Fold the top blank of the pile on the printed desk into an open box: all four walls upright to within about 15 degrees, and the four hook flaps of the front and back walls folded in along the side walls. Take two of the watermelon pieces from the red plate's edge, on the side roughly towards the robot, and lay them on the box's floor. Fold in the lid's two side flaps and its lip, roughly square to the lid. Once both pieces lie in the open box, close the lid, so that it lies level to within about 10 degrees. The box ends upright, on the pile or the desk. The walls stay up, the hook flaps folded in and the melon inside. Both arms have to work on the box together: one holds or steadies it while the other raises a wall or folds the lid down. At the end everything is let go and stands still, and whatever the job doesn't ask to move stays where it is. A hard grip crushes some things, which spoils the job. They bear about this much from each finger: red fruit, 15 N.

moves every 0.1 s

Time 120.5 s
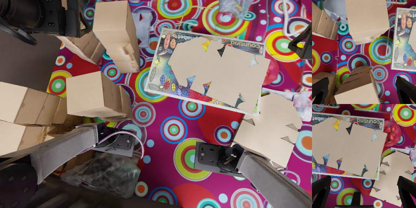C578 R574563289511589544599496484090 L438566316505590543599501486089

R504508501499501501494 L514508501500503500500
R508516502497502502494 L528517502501507499500
R513529504495503504487 L548529504502511499495
R517537507494503505490 L559533507504513498495
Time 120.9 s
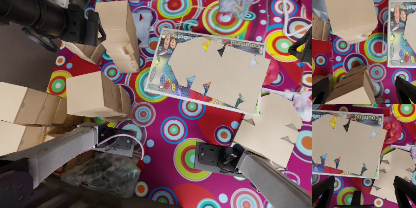C578 R577569289511591540598497481077 L449574315509592539597501475086

R520544509494503506484 L565533511506513497493
R521546511494503506489 L566533515507512497500
R521546512495504506482 L567533517508512496495
R521546513495504506488 L568535519507512496500
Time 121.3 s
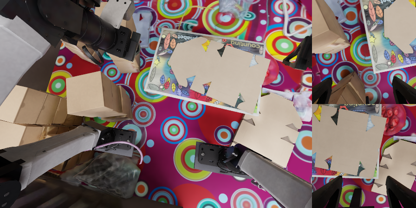C578 R584584291507595530597501475055 L472587315519591538590500456079

R522547513495504506483 L569537519507512496495
R522547512495504506489 L571537519507512495500
R522548511494504507483 L572536518507513495494
R522548511494504507488 L573535518507513494500
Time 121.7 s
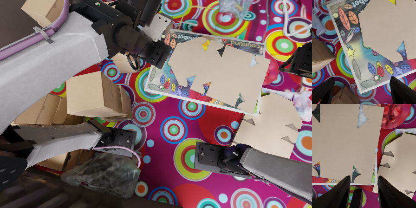C578 R592600294502598522595505469034 L494602317526590535581499441073

R522549510494504507483 L574535518507514494495
R521549509494504507488 L574536516507515494500
R519548508494504507484 L576535515507516494495
R519546508494504507490 L579531516507517493500
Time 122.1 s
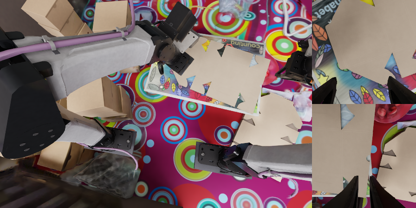C578 R599617296497599513593508463012 L515618319531590531570500429067

R517538508495504506492 L579524518508517492495
R516529509497503505500 L577521517507517491500
R513518509499503503493 L561515513506514492500
R510512507499502503500 L548510509504511493500
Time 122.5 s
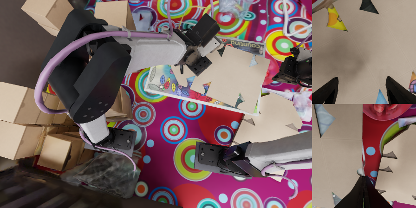C578 R604627298494599509591509460000 L535629322539587530559501419063

R505506504500502503500 L530501505503507495500
R502503503 L520496504503505496500
L513494502502504496500
L510496502501503497500
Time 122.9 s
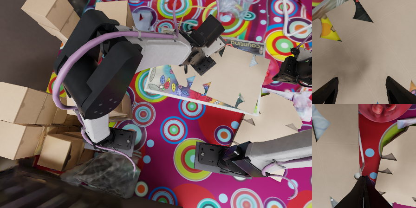C578 R605628299494599509591509460000 L539629323542586530557501418063

L509497501501503497500
L509497501500502497500
L508497501
R498500498 L506499500
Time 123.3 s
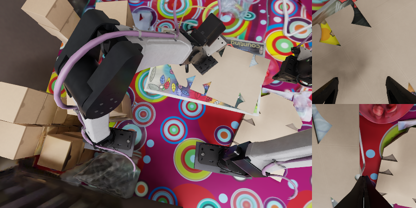C578 R605628299493599510591511460000 L541628323544585530555500417063

R497500497 L503501499
R498500497 L501502499
R499500499
hold
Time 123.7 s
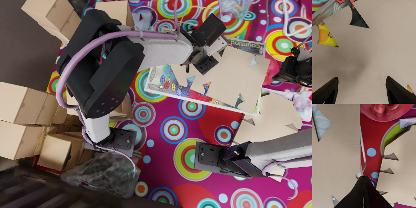C578 R605628299491599509591512459000 L541628323545584529555500416063

hold
hold
hold
R501509499 L503514500
R501518499 L507528499500501500500
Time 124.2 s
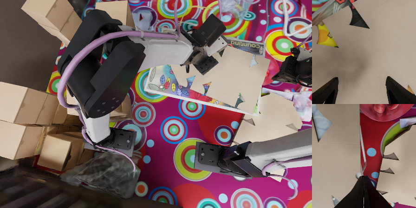C578 R605629299491599509590512459000 L542630323545584529555500416063

R501525499 L507535499
R501529498 L505534498
R500524498 L502519500
R500519500 L499511499
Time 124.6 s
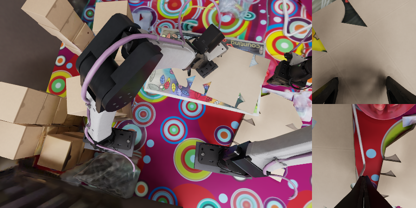C578 R605636298490599508590512458000 L545637324546583530554500416063

R497511502 L495511497
R493507503 L493511496499499502500
R490505503 L493511495498499503500
R487504503 L492511495498499503500
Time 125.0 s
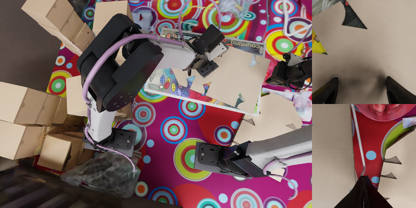C578 R605637299491599509590512458000 L545637324547583530554500416063

R488500503 L492511495498499503500
R491496502 L492511495498499503500
R494489501 L492510495498499504500
R493482501 L491510494497499504500
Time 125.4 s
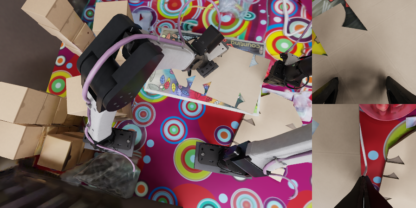C578 R603637300491599508590512458000 L546637324548582531554500416063

R490473503 L491510494497499504500
R487465505 L492510494497499504500
R479461510 L492510494497499504500
R471461513 L492510494497500504500
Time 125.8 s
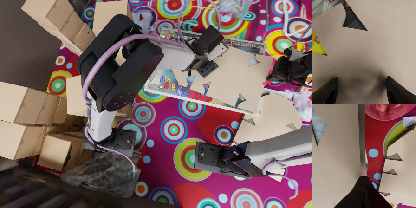C578 R602631301493599507590510457000 L546637324548582531554500416063

R464470516 L492510494497500504500
R459479516 L492510494497500504500
R465487513 L492510494497500505500
R473489511 L492510494497500505500
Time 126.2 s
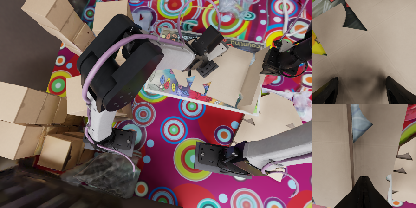C578 R591627306490599507591511460000 L546637324548582532554500416063

R485489507502502499500 L492509494497500504500
R492489504502502498500 L493509494497500504500
R497489502502501498500 L493509494497500504500
R498489501503501498500 L492509494497500504500
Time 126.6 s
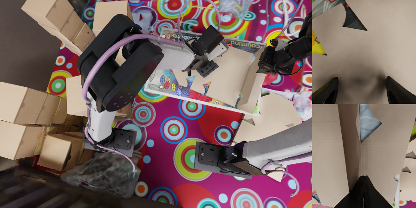C578 R588627307490599506590512457000 L546637324548582532554500416063

R498489501503500498500 L492509494497500504500
R499489501503499498500 L492509494497500504500
R498491501502499498500 L492510494497500504500
R498496499 L492510494497500504500
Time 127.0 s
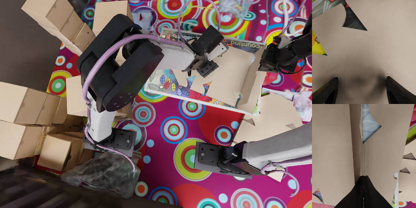C578 R588623308492599509590512458000 L546637324548582532554500416063

R498501498 L492510494497500505500
R500503497 L492509494497500505500
R500503497 L492510494497500504500
R501502498 L493509494497500504500
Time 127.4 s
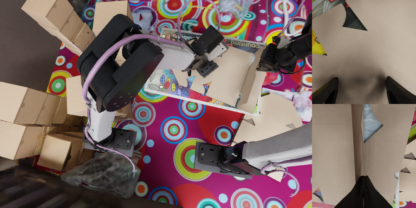C578 R587624308491599509590511458000 L546637324549582532554500416063

R501502499 L493509494497500504500
L492509494497500504500
L492509494497500504500
R511501513 L492509494497500504500
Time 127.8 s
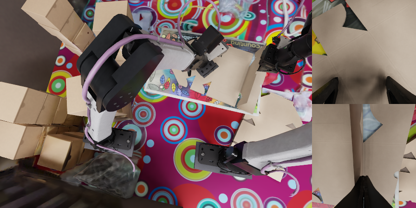C578 R588624308492599508590511458000 L546637324549582532554500416063

R522502526501499500500 L492509494497500504500
R531502546504495499500 L492509494497500505500
R534505556507490498500 L492510494497500505500
R530506556508487498500 L492509494497500504500
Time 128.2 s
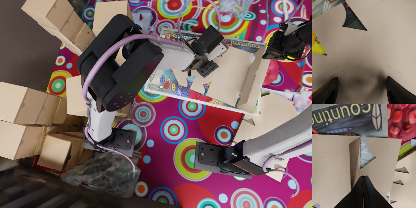C578 R596623322495599514592510463000 L546637324549582532554500416063

R526506555509485498500 L493509494497500504500
R504505540505488501500 L493509494497500504500
R484504525501492503500 L492509494497500504500
R467504509496495505500 L492509494497500504500
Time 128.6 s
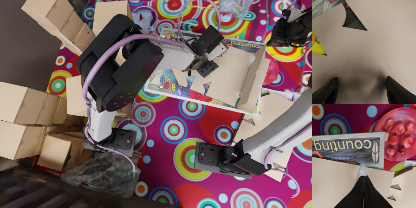C578 R599623333496598518595509472000 L546637324549582532554500416063

R459504505493496506500 L492509494497500504500
R461502499491497507500 L492509494497500504500
R467501493489499508500 L492509494497500504500
R473503487487500508500 L492510494497500505500
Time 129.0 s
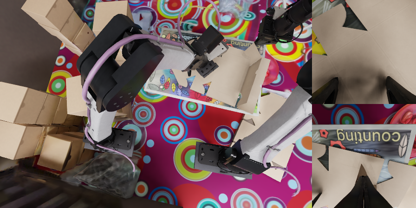C578 R587621333491599511597511476000 L546637324549582532554500416063

R476506483485500509500 L492510494497500505500
R480507482486500509500 L492509494497500504500
R481506483488499508500 L493509494497500504500
R484505485490499507500 L493509494497500504500
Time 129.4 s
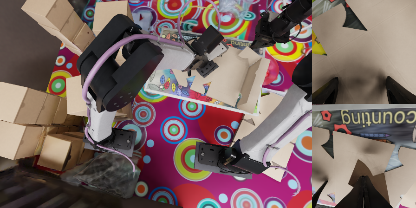C578 R583620329486599499596513476000 L546637324549582532554500416063

R487505488492499506500 L492509494497500504500
R492491496500500502500 L492509494497500504500
R496477503508500499500 L492509494497500504500
R496473483510505498500 L492509494497500504500
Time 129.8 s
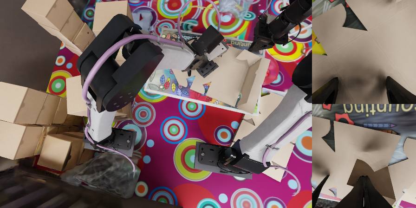C578 R581619325485599497596514476000 L546637324549582532554500416063

R495470463510509497500 L492510494497500504500
R495476444507513499500 L492510494497500505500
R499485440505516499500 L492509494497500505500
R501495437503518500500 L492510494497500504500
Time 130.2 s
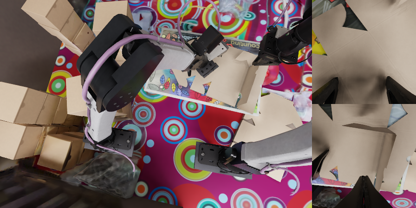C578 R577611304486599502593513465000 L546637324549582532554500416063

R500499434501518501500 L493509494497500504500
R498499434500517501500 L493509494497500504500
R498499434500517501500 L492509494497500504500
R496517441501513501500 L492509494497500504500
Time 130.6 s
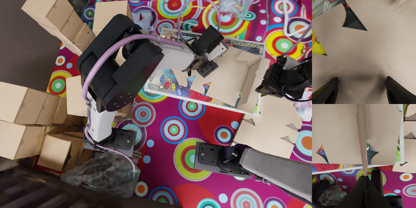C578 R575612279486599502585513449000 L546637324549582532554500416063

R493536447500509501500 L492509494497500504500
R486539474501504501500 L492510494497500505500
R482531500 L492510494497500505500
R481513524505500498500 L492509494497500504500
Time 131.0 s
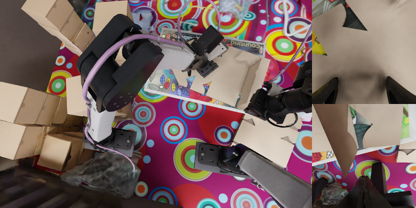C578 R569622267484599499582513444000 L546637324549582532554500416063

R479503531506501498500 L493509494497500504500
R480498534504503499500 L493509494497500504500
R483497536503505500500 L492509494497500504500
R490495539502505501500 L493509494497500504500
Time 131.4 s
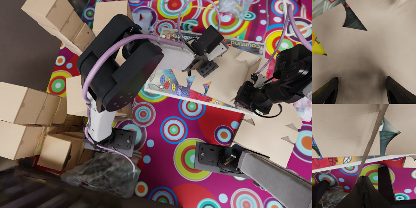C578 R562623275486599501584512447000 L546637324549582532554500416063

R496495540503505501500 L492509494497500504500
R500495538503504501500 L492509494497500504500
R500496534502503501500 L492509494497500504500
R501496530502502501500 L492510494497500505500
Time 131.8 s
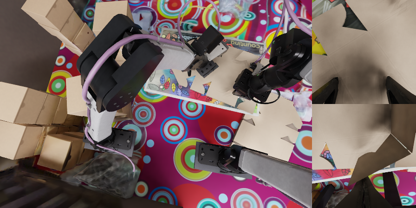C578 R562622284487599502582512445000 L546637324549582532554500416063

R502497527 L492510494497500505500
R504497522 L492509494497500504500
R504498520 L493509494497500504500
R502499515 L493509494497500504500
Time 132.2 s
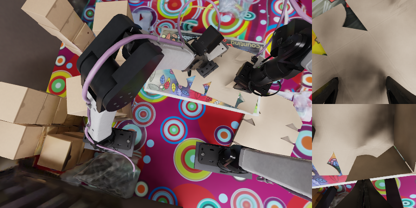C578 R563621289487599503582513444000 L546637324549582532554500416063

R501500511 L492509494497500504500
R500500508 L492509494497500504500
R500500508 L492509494497500504500
R500500508 L492509494497500504500
R500500508 L492509494497500504500
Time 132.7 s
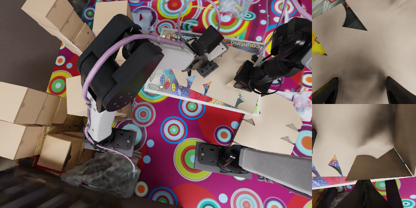C578 R563621290487599503582513444000 L546637324549582532554500416063

R500500506 L492510494497500505500
R500500504 L492510494497500505500
R500500502 L492509494497500504500
L493509494497500504500
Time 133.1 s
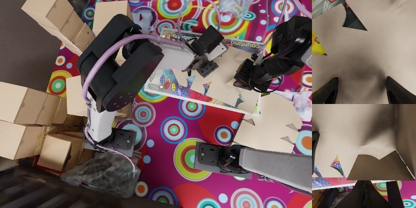C578 R563621291486599503582514444000 L546637324549582532554500416063

L493509494497500504500
L492509494497500504500
L492509494497500504500
R500486499500500500514 L492509494497500504500
R499472498500500500509 L492509494497500504500
R514469506499496496519 L492510494497500505500
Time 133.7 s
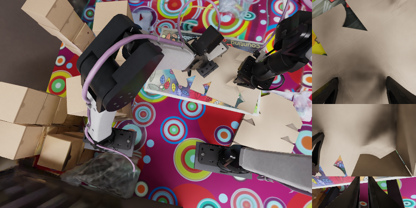C578 R563617293486599504582514444012 L546637324549582532554500416063

R528472512497492493512 L492510494497500505500
R546490520494487488518 L492509494497500504500
R558512523490484485511 L493509494497500504500
R546532511490485488500 L493509494497500504500
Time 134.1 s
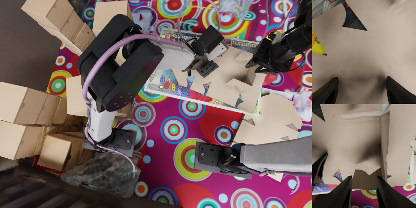C578 R576614304494600502587506451032 L546637324549582532554500416063

R532540501492488491496 L492509494497500504500
R517535494495492494492 L492509494497500504500
R510535493497494495493 L492509494497500504500
R507532493497496497500 L493509494497500504500
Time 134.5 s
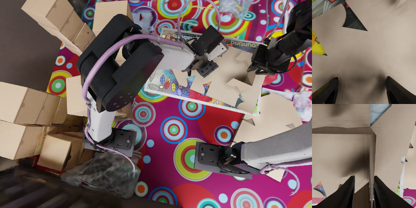C578 R581623304498600498590500456024 L546637324549581532554500416063

R506518493498497497500 L493509494497500504500
R506506497500498497500 L493509494497500504500
R505504496499498497500 L493509494497500504500
R504504493498498498500 L493509494497500504500
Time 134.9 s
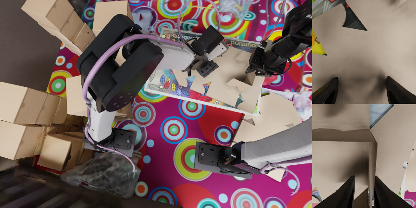C578 R581626305500600498590500457024 L546637324549581532554500416063

R503504492498498498500 L493508494497500504500
R502503493 L493508495497500504500
R501502495 L493508495497500504500
R501499498 L493508495497500504500
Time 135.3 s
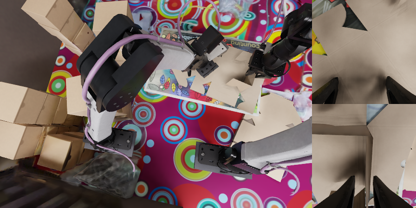C578 R582627303501600496591498459024 L546637324549581532554500416063

L493508495497500504500
L493508494497500504500
R500498501 L493508495497500504500
R500498501 L493508495497500504500
R500498501 L493508495497500504500
R500498501 L493508494497500504500
R500498501 L493508495497500504500
R500498501 L493508494497500504500
R500498501 L494508494497500504500
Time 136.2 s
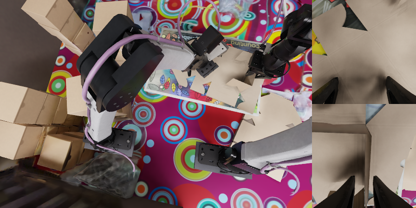C578 R582627303501600496591497459024 L546637324549581532554500416063

R500498501501501500476 L493508495497500504500
R500498501500501500476 L493508495497500504500
R500499501500501500492 L493508495497500504500
L493508495497500504500
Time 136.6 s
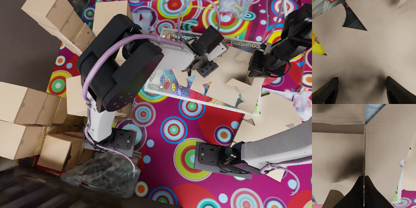C578 R582627303501600496591497459001 L546637324549581532554500416063

L493508495497500504500
L493508495497500504500
L493502495497500504500
L493496495497500504500
R490495501500497501499 L493488495497500504500
R480491501500494501499 L493479495497500504500
R463490502497489502499 L493468499498498503500
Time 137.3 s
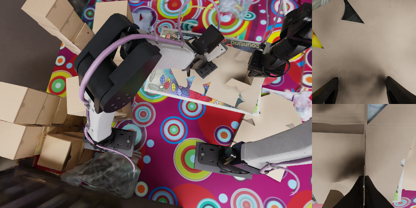C578 R580626303502600496592496461001 L543637322544585529554500416063

R448490503494484502499 L495457505499496500500
R438493503491482504499 L497446514502493497500
R434495500488481506499 L501436523504490494500
R446498495482485508499 L503427532507487491500
